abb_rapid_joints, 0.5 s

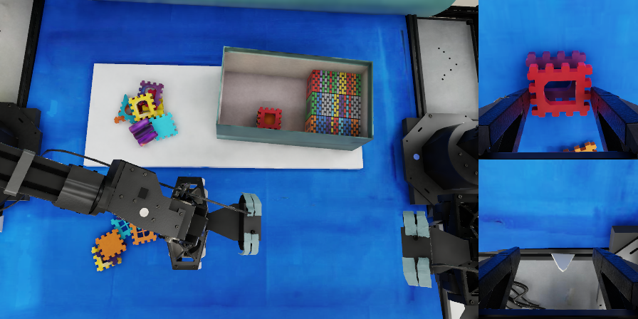R joints 51 -24 47 1 67 52, -162 -345 125, 0 -2 -100, 100 -1 0, 58. L joints -18 23 11 -1 53 -16, -132 63 27, -3 -3 -100, -100 1 3, 46. Camera -130 10 655, 20 -5 -98, 1 -100 6
T_ROB_R: MoveAbsJ [51.2,-24.1,47.5,1.0,67.3,51.8], vmax, fine, tool0;
T_ROB_R: g_MoveTo 58.3;
T_ROB_L: MoveAbsJ [-17.8,23.4,11.4,-1.2,52.9,-16.2], vmax, fine, tool0;
T_ROB_L: g_MoveTo 46.4;

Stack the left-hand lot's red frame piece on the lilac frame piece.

T_ROB_R: g_MoveTo 58.1;
T_ROB_L: MoveAbsJ [-17.0,24.4,11.4,-1.9,52.0,-15.4], vmax, fine, tool0;
T_ROB_L: g_MoveTo 39.7;
